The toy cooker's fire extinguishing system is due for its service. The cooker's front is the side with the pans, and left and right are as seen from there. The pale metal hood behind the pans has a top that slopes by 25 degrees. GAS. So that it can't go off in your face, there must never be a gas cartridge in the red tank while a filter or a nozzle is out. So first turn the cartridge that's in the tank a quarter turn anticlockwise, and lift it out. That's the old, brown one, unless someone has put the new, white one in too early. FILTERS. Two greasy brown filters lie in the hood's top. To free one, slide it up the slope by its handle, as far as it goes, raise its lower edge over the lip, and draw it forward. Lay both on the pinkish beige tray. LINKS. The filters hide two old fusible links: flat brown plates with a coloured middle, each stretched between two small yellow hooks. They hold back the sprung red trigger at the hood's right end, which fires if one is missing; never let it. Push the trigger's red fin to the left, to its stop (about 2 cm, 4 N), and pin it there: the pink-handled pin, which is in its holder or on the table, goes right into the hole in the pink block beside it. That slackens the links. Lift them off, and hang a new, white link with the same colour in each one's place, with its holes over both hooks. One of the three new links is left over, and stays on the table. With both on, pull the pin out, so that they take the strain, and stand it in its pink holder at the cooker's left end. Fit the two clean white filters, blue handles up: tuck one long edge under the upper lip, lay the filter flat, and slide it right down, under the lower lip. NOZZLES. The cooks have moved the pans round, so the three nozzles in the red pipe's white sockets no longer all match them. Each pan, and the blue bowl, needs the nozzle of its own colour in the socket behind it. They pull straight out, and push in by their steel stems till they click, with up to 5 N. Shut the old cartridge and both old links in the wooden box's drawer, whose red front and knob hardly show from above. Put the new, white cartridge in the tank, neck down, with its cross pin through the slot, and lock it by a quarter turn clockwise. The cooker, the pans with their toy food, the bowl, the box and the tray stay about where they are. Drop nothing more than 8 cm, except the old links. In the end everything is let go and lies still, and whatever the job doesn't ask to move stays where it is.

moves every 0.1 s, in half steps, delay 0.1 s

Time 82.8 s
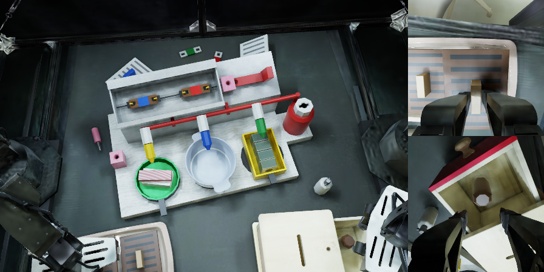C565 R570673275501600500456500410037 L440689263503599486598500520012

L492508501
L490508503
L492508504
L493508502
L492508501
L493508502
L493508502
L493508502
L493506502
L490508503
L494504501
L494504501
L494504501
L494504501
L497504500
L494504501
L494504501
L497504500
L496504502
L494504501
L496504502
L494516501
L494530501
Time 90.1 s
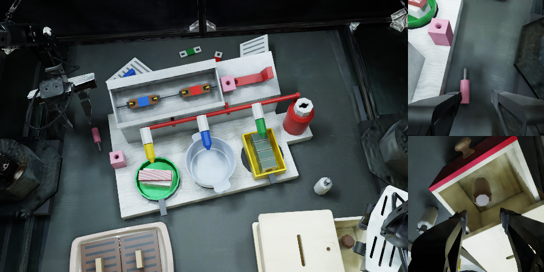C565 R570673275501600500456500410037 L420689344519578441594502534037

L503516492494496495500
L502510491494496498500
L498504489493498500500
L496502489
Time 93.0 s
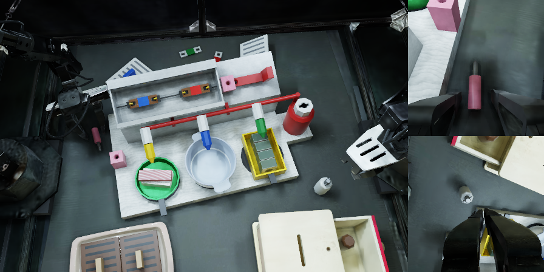C565 R566655304490596475410481460000 L425701344523575438593501536037

R491480568483542500500 L496512495499502502463
R491484568481542498500 L492512494499502504477
R489486567482542497500 L490510493499504504485
R488488569481544498500 L490510493499502504485
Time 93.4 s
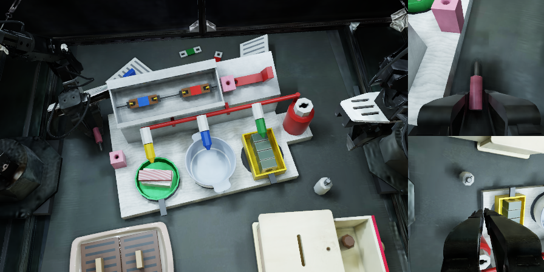C565 R565651317483594469403478487000 L426701344525575439593499537016

R484486568481542498500 L489512494499502504485
R481488571480542500500 L489512494499502504490
R478488571482542501500 L490512493499504504490
R476492572482542501500 L488496493499504504490
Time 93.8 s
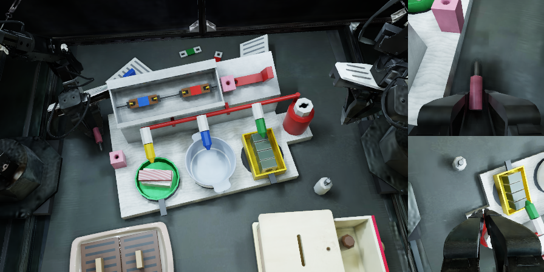C565 R563650329475590465403479515000 L426701344525575439593499537016

R474494571482542501500 L485480494498502506490
R473498572482542501500 L482466494
R472500574482542501500 L488456496
R469504574482542504500 L483454502501492508490
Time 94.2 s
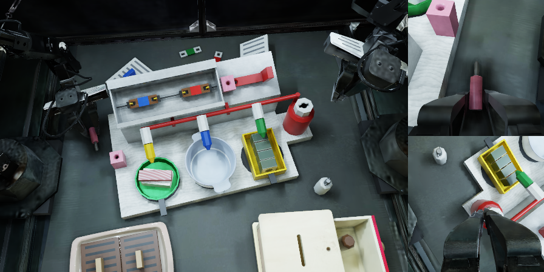C565 R560650341466587463410482540000 L424697343522575437594502535015

R467506573482542504500 L476456509501482516490
R464510571483544502500 L470448520501474521490
R462512569483544502500 L468444526501470526490
R459518564482544504500 L472438534501466526490
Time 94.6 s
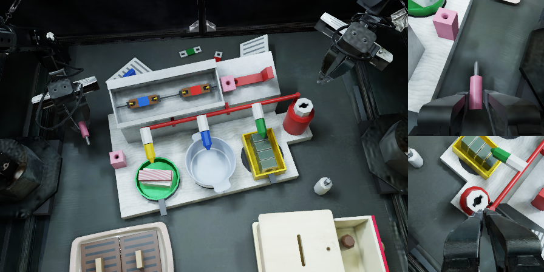C565 R554654354455582465426488566000 L418688345521577440585517550015

R456522562482544504500 L474436538501466526490
R449526554482544504500 L480434540502464524490
R445528549483544502500 L485434544503464525490
R443528535483540502500 L491434546502464524490
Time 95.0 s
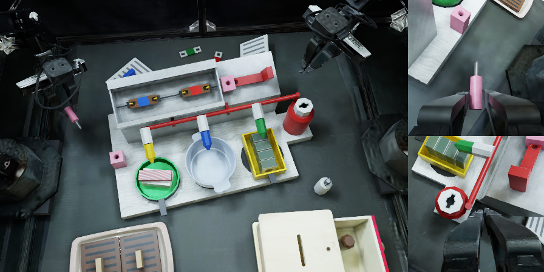C565 R547659362447579469443495582000 L415679350521579443569529566015

R442526524485536504500 L497432548503464522490
R453518509489528504500 L507434550503464522490
R466514499493520502500 L514434551504464521490
R482508497494510501500 L525436549503464520490
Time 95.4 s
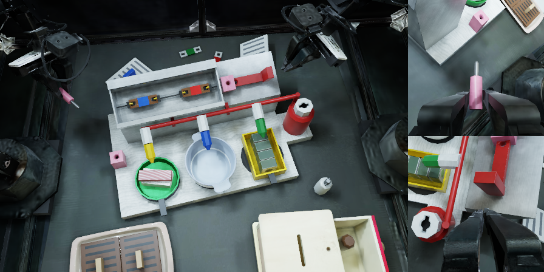C565 R540662366441577475459499591000 L414669358521582447546539580015

R492506497496504499500 L532438547503464520490
R497504498 L543442543501464518490
L551446539501464518490
L556448535502462517490
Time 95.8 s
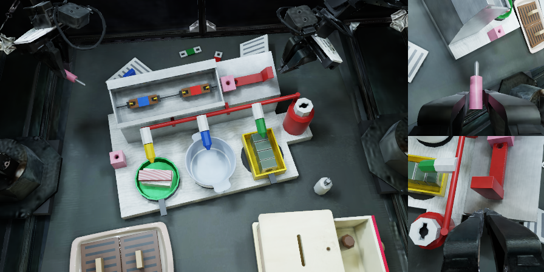C565 R539663365441577475460500592000 L420659365522585452518545587015

L561450532501462516490
L561456526500466513490
L556460522503472510490
L550466517502476507490
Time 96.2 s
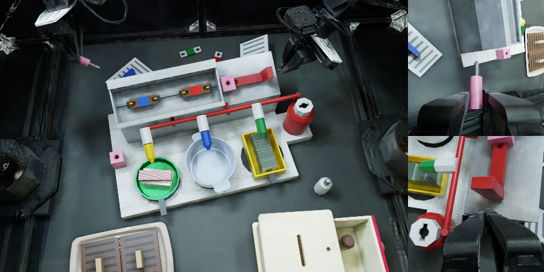C565 R539663365441577474460501592000 L429652369524587456491547588015

L533476513503486502490
L527480511503488502490
L528480509503488502490
L530480507503490502490
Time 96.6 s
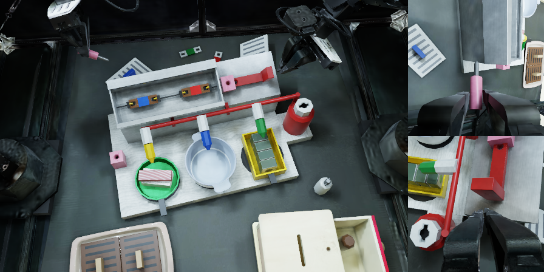C565 R539663365441577474461501592000 L433650370524587457482547586015

L528480506503492500490
L525482507503492500490
L525484507503492500490
L525482507503492500490
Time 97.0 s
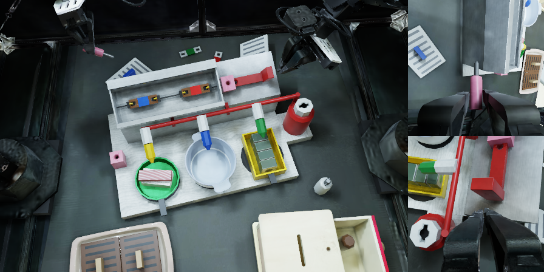C565 R539663365441577474461501592000 L436649371525587458475547584015

L522482507503492500490
L516484505
L512488504
L509488504
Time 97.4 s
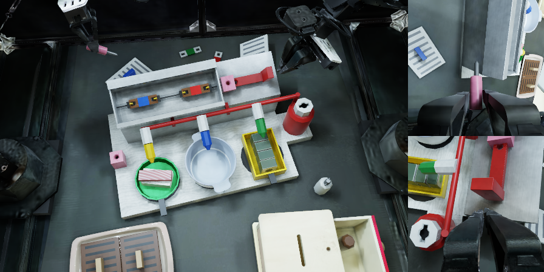C565 R539663365441577474461501592000 L437648371525587458472548583015

L509488504505502496490
L510488503
L509488504
L509488504
L509490504
L509490504
L508490503
L509488504
L509488502
L509488504
L534478505503486502490
L558470506501470508490
L575464504500464510490
L580464503501462508490
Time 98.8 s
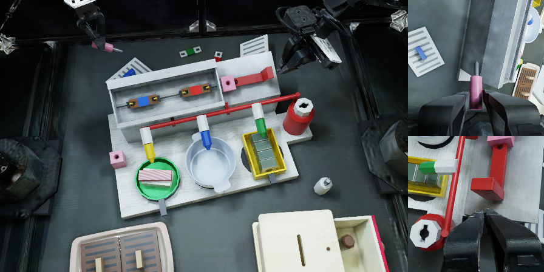C565 R539663365441577474461501592000 L444646371526588460456547577015

L580464503500460507490
L580464500500460507490
L580466498498460506490
L581466496499460504490
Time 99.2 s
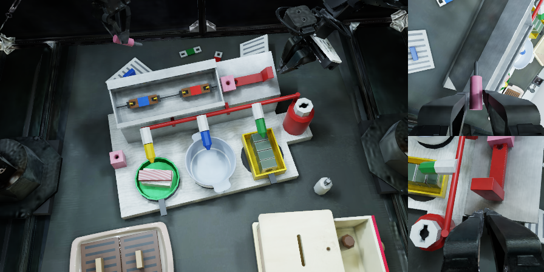C565 R539663365441577474461501592000 L457642371528589464434545560015

L582468492499460504490
L581468489498460503490
L582468487498460503490
L579470485498460503490
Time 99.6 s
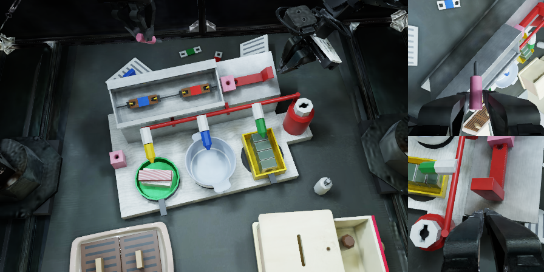C565 R539663365441577474461501592000 L469639369531589468417542537015

L579472485496460502490
L579472482494460501490
L579474479494460501490
L580476478494460501490
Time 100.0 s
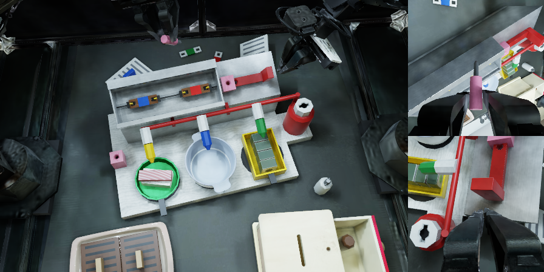C565 R539663365441577474461501592000 L482638366534589471408539511015

L579478475493460500490
L578482474493460500490
L576486472493460500490
L575490471491460498490
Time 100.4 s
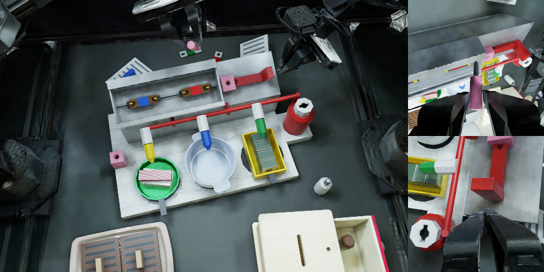C565 R539663365441577474461501592000 L496638361538589474408534479015

L570498470490460497490
L567506471490462497490
L546496479496476495490
L535506484495478496490
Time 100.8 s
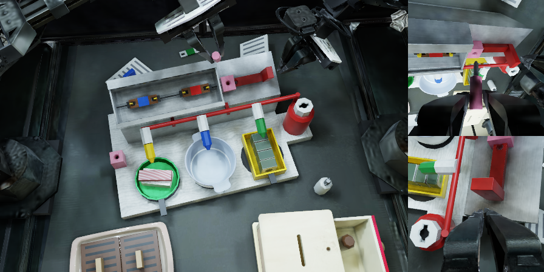C565 R539663365441577474461501592000 L506641356543587476414530458015

L530514487494476498490
L528520486492476497490
L518508489497486498490
L513504490498488496490
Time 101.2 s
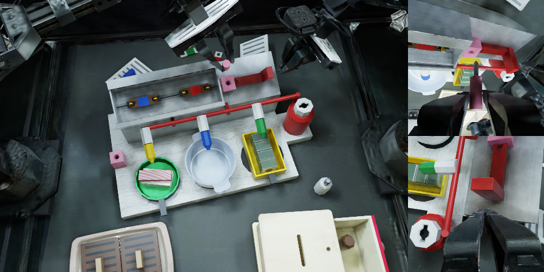C565 R539663365441577474461501592000 L509646355545587478420528447015

L509506492497488498490
L509506494495488496490
L509498492496488495490
L508498493498490496490
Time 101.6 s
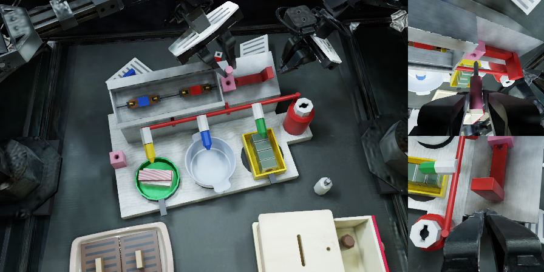C565 R539663365441577474461501592000 L510650355545586478424525441015

L508492493501492496490
L506488492499492494490
L506492492498492496490
L505486494501494496490
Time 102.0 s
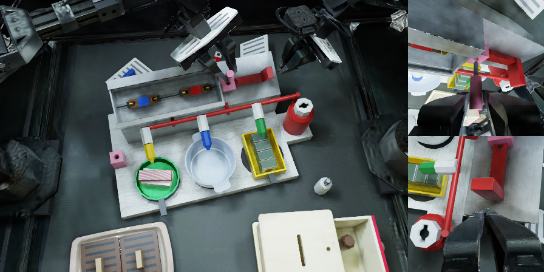C565 R539663365441577474461501592000 L511653355546586478427523436015

L504478495502498494490
L505476494502498494490
L505474494502500494490
L504476495502500494490
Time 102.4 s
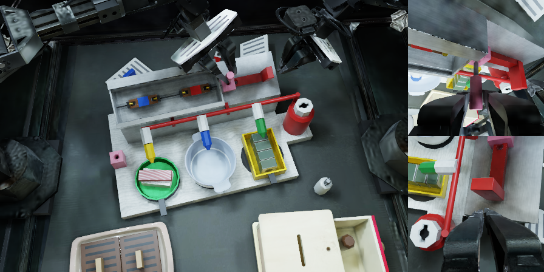C565 R539663365441577474461501592000 L511654355546586478427522435015

L504476495504500495490
L504476495504500495490
L504476495
L504474495502500494490
L504476495504500495490
L504474495504500495490
L504474495504500495490
L504474495502500494490
L504474495503500492490
L504472495503500492490
L504472495505500494490
L505472496505500494490
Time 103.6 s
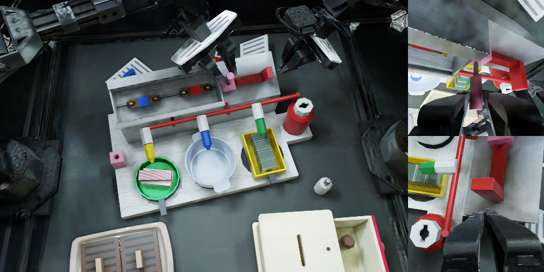C565 R539663365441577474461501592000 L511654354546586478428522435015

L505472496504500495490
R488500496 L508468493505500494490
R476498489 L510464493504500491490
R465498486499500502500 L513464492504500491490
R462496487 L515460494506500489490
